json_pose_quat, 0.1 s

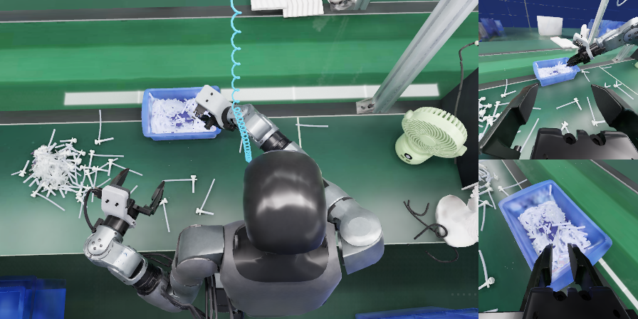R 358 162 72, 39 65 -66, 85 -52 -2, 22. L 156 280 168, 90 -36 -25, -36 -93 6, 82. Camera -55 74 965, 31 0 -95, 0 -100 0
{"right": {"position": [0.358, 0.162, 0.072], "rotation": [0.208, -0.797, -0.441, -0.357], "gripper": 0.022}, "left": {"position": [0.156, 0.280, 0.168], "rotation": [0.135, 0.779, -0.128, 0.599], "gripper": 0.082}}

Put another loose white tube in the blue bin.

{"right": {"position": [0.354, 0.109, 0.099], "rotation": [0.201, -0.790, -0.490, -0.310]}}
